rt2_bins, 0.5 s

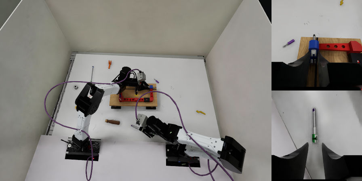R 111 -68 61, 28 63 -73, 91 -41 0, 31. L 396 -83 101, 6 -98 -21, -100 -6 0, 16. Camera -108 -23 984, 47 2 -88, 5 -100 0

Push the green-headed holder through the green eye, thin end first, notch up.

0 129 134 116 128 129 131 162 128 128 128 128 128 128 255
